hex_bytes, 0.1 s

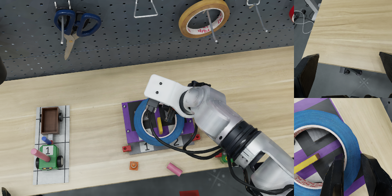R 47 710 254, -38 87 32, 36 -18 92, 22. L -361 743 41, -47 59 65, 88 31 35, 82. Camera 787, 0 94 35, 100 0 0

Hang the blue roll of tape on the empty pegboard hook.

85782475C800800800DF98438537B57AD85D7F480C
